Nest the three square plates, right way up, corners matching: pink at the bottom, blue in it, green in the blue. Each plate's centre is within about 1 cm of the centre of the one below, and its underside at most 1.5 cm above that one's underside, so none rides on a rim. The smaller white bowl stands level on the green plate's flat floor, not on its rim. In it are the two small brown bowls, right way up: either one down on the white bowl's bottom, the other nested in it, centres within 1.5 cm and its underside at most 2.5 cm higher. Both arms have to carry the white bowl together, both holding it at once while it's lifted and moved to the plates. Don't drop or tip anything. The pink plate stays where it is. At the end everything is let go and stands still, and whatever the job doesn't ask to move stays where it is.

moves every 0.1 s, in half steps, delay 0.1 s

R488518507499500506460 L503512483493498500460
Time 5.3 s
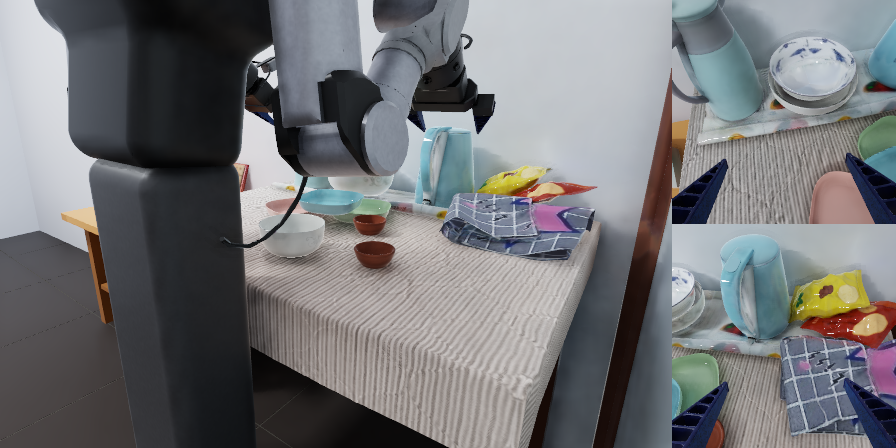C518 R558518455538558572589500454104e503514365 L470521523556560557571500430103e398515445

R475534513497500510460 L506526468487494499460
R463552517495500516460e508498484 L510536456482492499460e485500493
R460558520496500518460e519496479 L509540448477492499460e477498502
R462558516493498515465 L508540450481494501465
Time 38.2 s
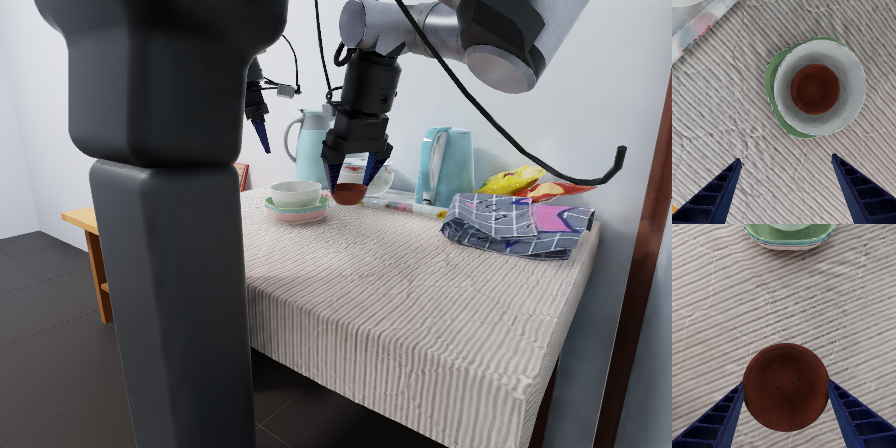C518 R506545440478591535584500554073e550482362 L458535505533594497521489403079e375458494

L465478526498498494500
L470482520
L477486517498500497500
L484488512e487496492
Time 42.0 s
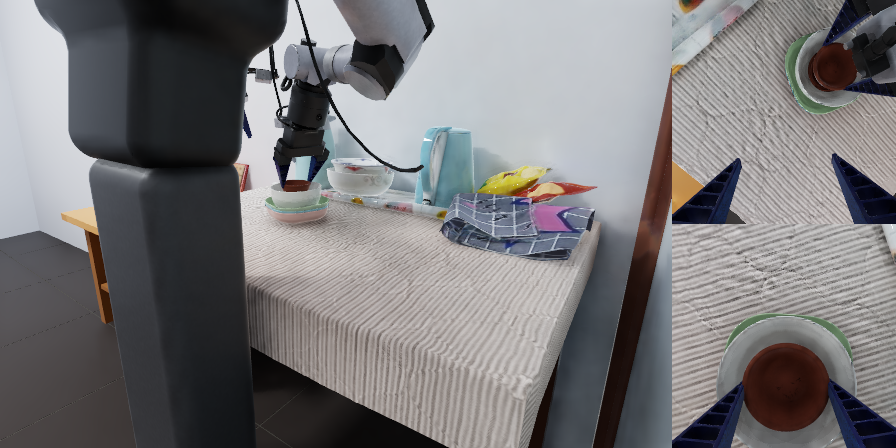C518 R476555495474591533580501561073e520485416 L447527513539592494521485403079e365449490

R499520498
R500510500500498500514
R500504500500498500508e507492502
R499500498500500500507e508490504
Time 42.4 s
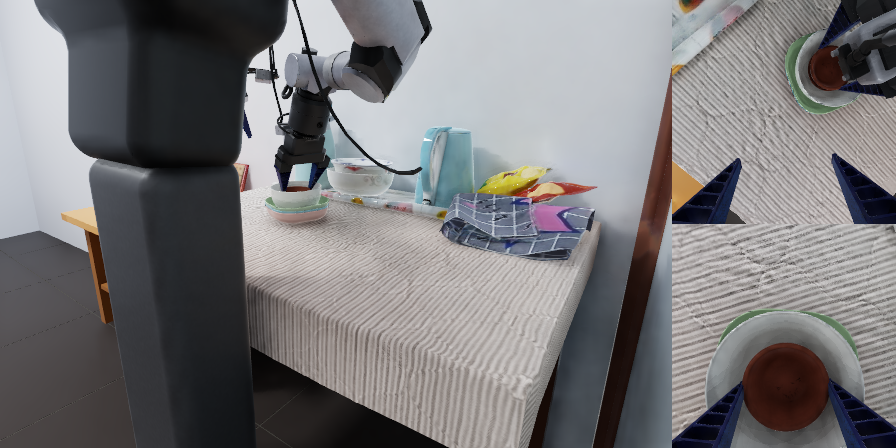C518 R475559495474591533579501561077e519486416 L447527513539592494521485403079e365449490

R506500501
hold
hold
R500480500
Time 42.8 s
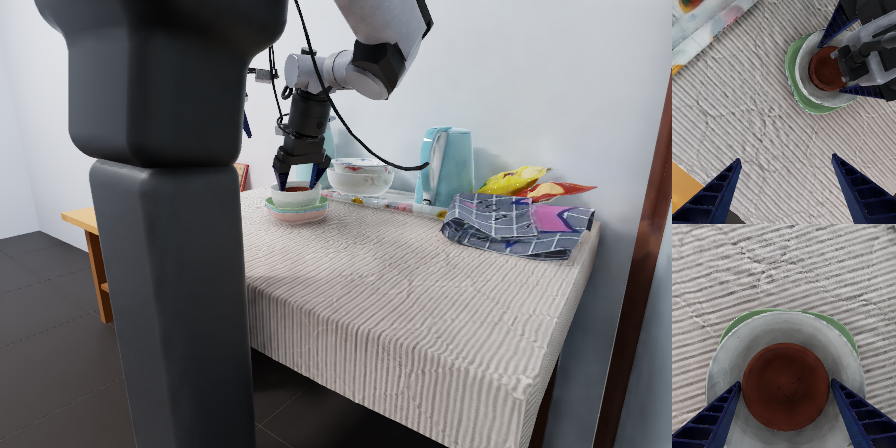C518 R476559495474591533579500561081e520484416 L447527513539592494521485403079e365449490

R500460500
R504432495
R508418487
R514412475
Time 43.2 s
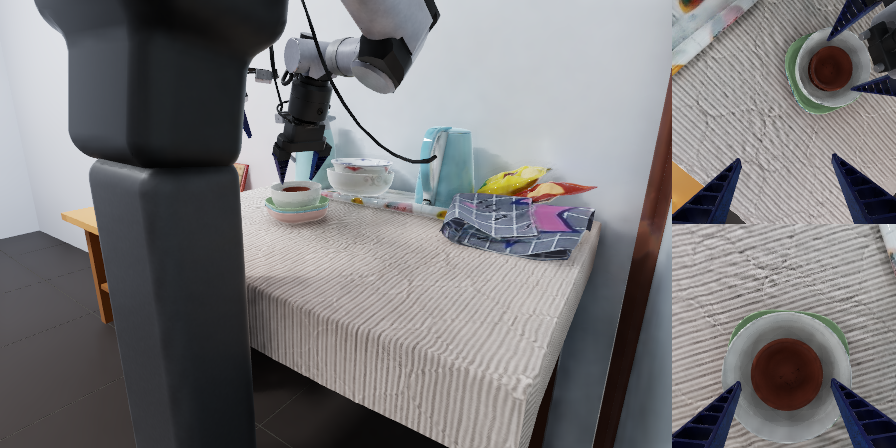C518 R476550493474591532579501561081e523482416 L447527513539592494521485403079e365449490

R520414463
R524420458e553468481
R521422457e546468481
R518438467
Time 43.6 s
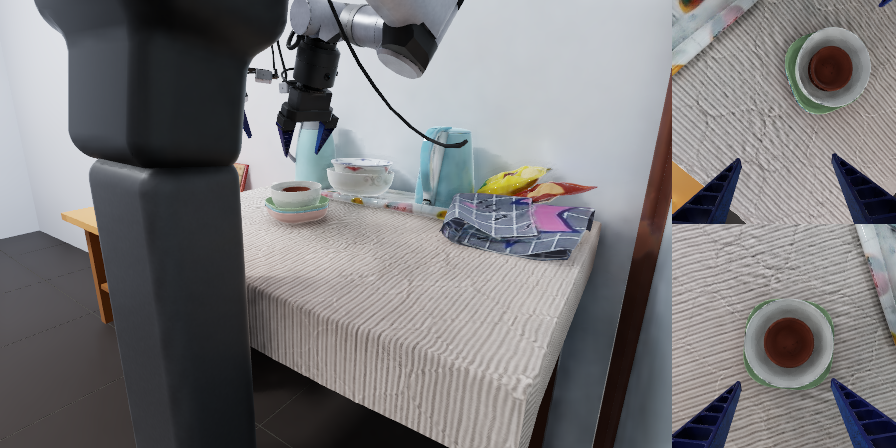C518 R481533485474591532579501561081e532476413 L447527513539592494521485403079e365449490

R512454476
R506476488
R502492496
hold
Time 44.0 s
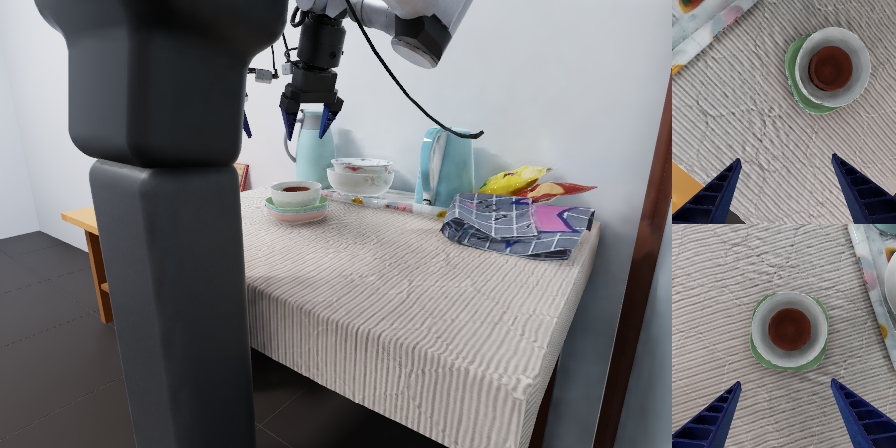C518 R483525481474591533579500561081e537473411 L447527513539592494521485403079e365449490

hold
hold
hold
hold
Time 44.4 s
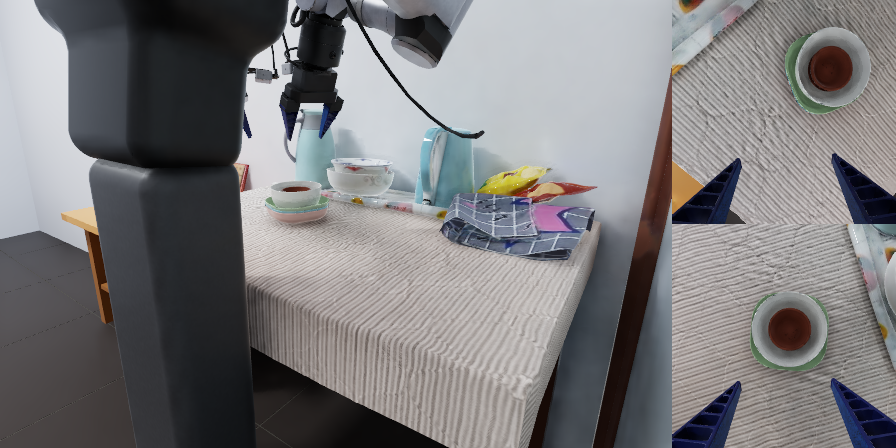C518 R483525481474591533579500561081e537473411 L447527513539592494521485403079e365449490

hold
hold
hold
hold
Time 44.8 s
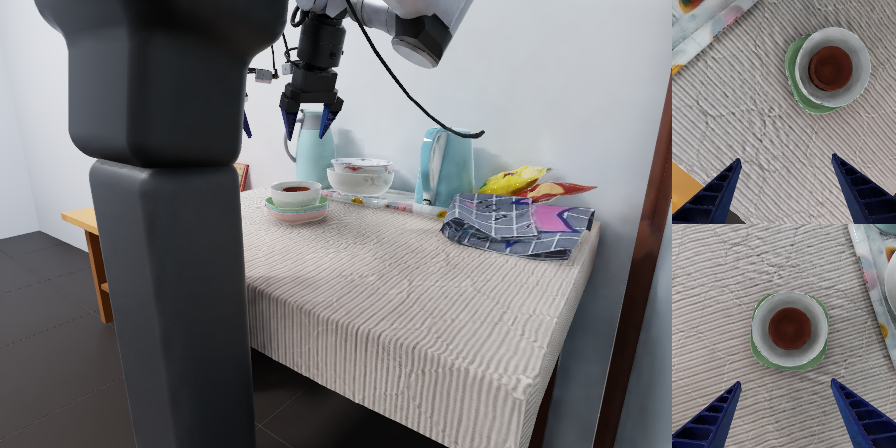C518 R483525481474591533579500561081e537473411 L447527513539592494521485403079e365449490

hold
hold
hold
hold
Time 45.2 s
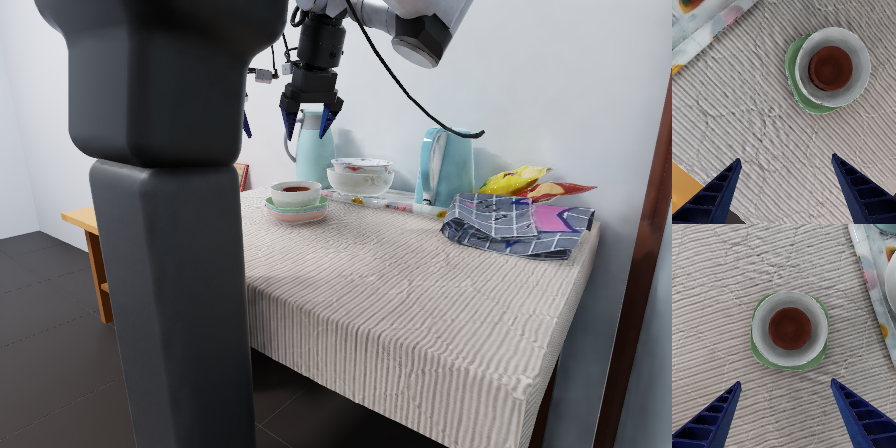C518 R483525481474591533579500561081e537473411 L447527513539592494521485403079e365449490

done
